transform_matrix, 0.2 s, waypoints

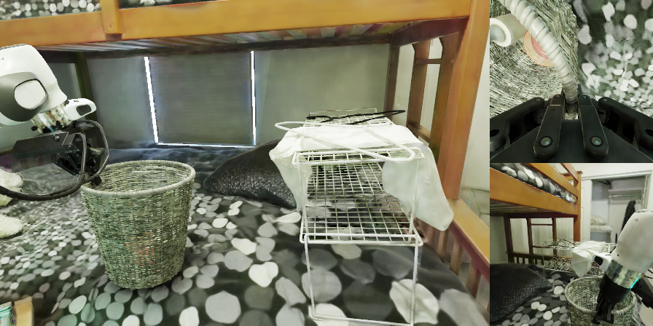R 356 -292 283, 15 -30 -94, 63 76 -15, 13. Camera -492 -237 551, 81 -50 -30, -53 -85 -5
matrix: -0.764 0.629 0.147 0.356 0.571 0.764 -0.301 -0.292 -0.301 -0.146 -0.942 0.283; gripper: 0.013

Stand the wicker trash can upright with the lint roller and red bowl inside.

matrix: -0.780 0.602 0.169 0.365 0.527 0.779 -0.339 -0.297 -0.336 -0.175 -0.925 0.283; gripper: 0.000
